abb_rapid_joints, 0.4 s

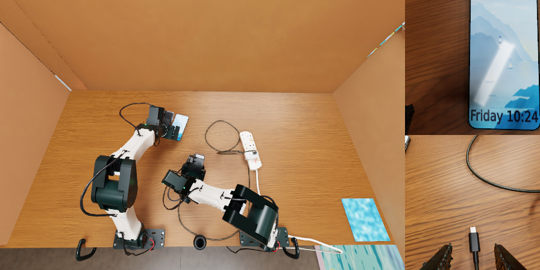R joints 62 115 65 -22 55 70, 310 19 63, 81 -24 -54, -30 -95 -2, 34. L joints -8 116 78 -22 5 7, 480 168 65, 49 -15 -86, -29 -96 0, 96. Camera 63 12 851, 44 -2 -90, -1 -100 2
T_ROB_R: MoveAbsJ [62.4,114.9,65.1,-21.9,55.2,69.6], vmax, fine, tool0;
T_ROB_R: g_MoveTo 33.9;
T_ROB_L: MoveAbsJ [-7.5,116.2,78.3,-22.1,5.4,6.7], vmax, fine, tool0;
T_ROB_L: g_MoveTo 96.2;

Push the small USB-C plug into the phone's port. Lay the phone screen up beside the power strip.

T_ROB_R: MoveAbsJ [61.9,115.2,61.1,-14.6,55.5,64.7], vmax, fine, tool0;
T_ROB_R: g_MoveTo 33.4;
T_ROB_L: MoveAbsJ [-9.2,120.9,85.6,-22.8,4.8,5.1], vmax, fine, tool0;
T_ROB_L: g_MoveTo 96.3;
